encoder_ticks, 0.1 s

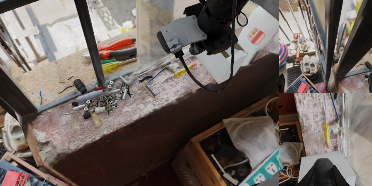R joints 4 98 88 -70 -3 -98, 348 -198 154, 16 6 -99, 96 20 17, 17. L joints 19 52 65 -48 14 9, 276 279 303, 83 2 -55, 3 -100 0, 98. Camera 40 5 616, 44 -10 -89, -23 -97 0
2091,3168,3049,1247,2016,934,17,2260,2643,2787,1507,2210,2156,98

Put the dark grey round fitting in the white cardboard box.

1967,3228,3124,1231,2008,753,12,2260,2643,2787,1507,2210,2156,98
